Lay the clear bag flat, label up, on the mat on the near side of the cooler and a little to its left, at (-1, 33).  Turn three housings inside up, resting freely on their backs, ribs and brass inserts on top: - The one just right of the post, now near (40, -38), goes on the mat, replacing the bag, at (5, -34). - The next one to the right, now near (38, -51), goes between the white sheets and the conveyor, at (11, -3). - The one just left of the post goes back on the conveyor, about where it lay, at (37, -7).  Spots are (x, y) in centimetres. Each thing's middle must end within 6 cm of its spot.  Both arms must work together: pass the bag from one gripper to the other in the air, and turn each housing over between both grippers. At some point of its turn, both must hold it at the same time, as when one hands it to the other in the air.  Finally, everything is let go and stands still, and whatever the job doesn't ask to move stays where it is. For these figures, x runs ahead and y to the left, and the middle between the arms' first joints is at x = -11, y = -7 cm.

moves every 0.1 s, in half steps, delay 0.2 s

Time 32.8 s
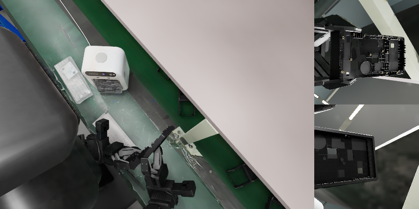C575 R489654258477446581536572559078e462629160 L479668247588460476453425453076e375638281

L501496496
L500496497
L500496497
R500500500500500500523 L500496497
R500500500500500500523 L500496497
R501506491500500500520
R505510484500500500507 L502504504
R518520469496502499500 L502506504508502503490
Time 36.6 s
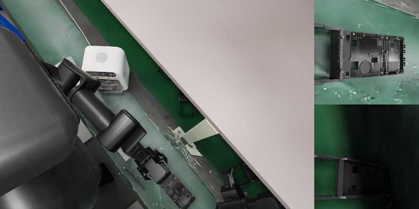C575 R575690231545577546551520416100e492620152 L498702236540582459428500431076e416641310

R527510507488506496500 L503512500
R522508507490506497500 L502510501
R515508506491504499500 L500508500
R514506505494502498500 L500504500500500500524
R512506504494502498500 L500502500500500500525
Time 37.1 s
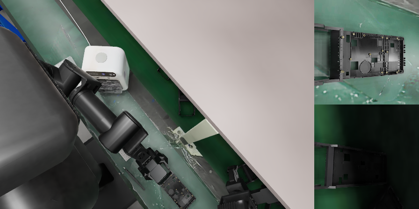C575 R581693231550580533547508412100e497623157 L498704236540582459428500431076e417641310

R510508503494504498500 L502500501500500500522
R511506505496502499500 L500502503500500500507
R509506504496502499500 L500502503
R508502503e499510512
R499502504
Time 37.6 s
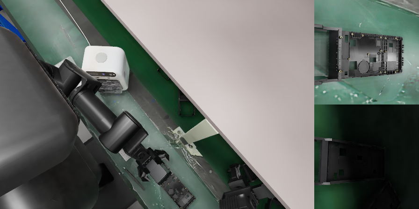C575 R585695231552581528544502410100e499625160 L498704236540582458428500431100e417641310

hold
hold
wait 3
R503504502500502500494 L499492502
R506512502499504502494 L498486503
R516528502496506502495 L496472505
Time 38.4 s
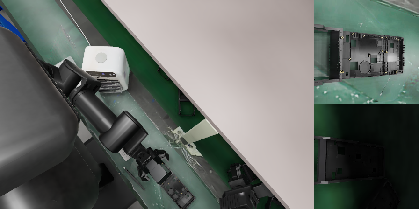C575 R585695231552581527544502410099e499626162 L498704236539582459428500431100e417641310

R521540505496506502500 L492462507
R523542509 L493450510
R522540511 L492444511
R520534510 L495446511
R515528511 L494454508
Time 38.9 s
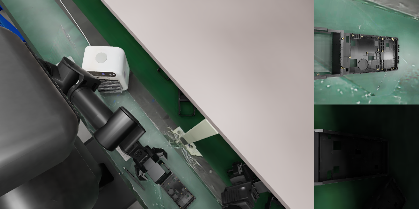C575 R590704232552582524541501409094e502629168 L496695238539582459428500431100e416641312

R511520508 L496466505
R508516506 L498476503
R503510502498502499460 L500488503
R500504500498502499460 L502494501
R499502502500500500460
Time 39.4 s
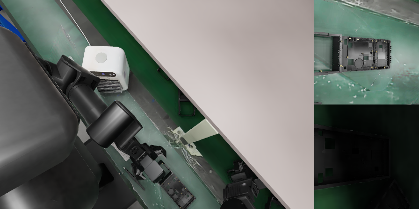C575 R592709234553582523540500408085e504630172 L495687239539582459428500431100e416640313

R500500500500500500470
R500500500500500500470
R500502500500500500470
R498494499
R497486498
R495470494 Le507496510
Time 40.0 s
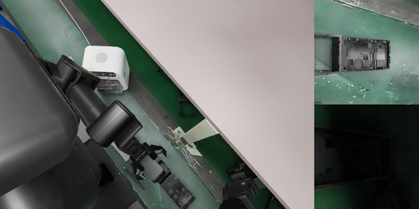C575 R592709234553582523540500408076e504630171 L495687239539582459428500431100e416640313

R493464490 Le509494511
R496472492 L502502504
R496480492
R495482494
R498480493
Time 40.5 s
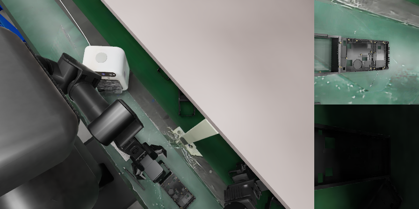C575 R591702233553582523540500408076e503629169 L495687239540582459428500431100e417640314

R496484495
R496486495
R496494495 Le508496509
R499492494 Le512494511
R496490495 L504500505
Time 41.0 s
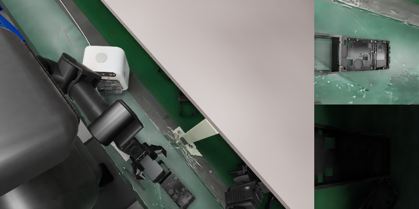C575 R590698232553582523540500408076e502628167 L494687239539582458428499431100e417640315

R498488496e493504500
R498494496e493504502
hold
hold
hold
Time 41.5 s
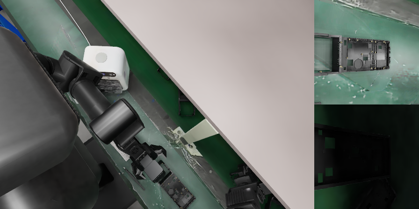C575 R590696232553582523540500408076e501628166 L495687239540582459428500431100e418639316

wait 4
R483494500506496502490 L498498499496498499500
R468488499510494503490 L497496500494496498500
R453482493518492503490 L492494504488494496500
R443478493522492504490 L490490503485494494500
R435480487521492505490 L485492507482492494500
R433480490521490505490 L485490504479490492500
